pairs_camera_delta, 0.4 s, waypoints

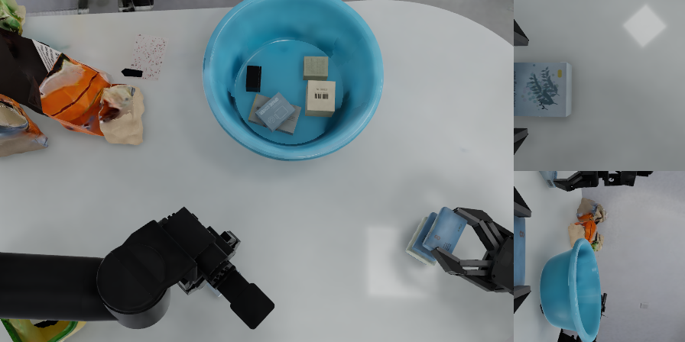R 307 98 741, -84 -51 16, 54 -81 25, 68. L -78 162 797, 1 30 95, -70 68 -21, 77. Camera 848, 0 -30 -95

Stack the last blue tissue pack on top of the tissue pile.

R: position x=-1 y=+9 z=+30 rotation rx=-0.2 ry=+0.0 rz=+0.5 grip=+18 | L: position x=+0 y=+9 z=+25 rotation rx=+0.0 ry=-0.4 rz=+0.0 grip=-9
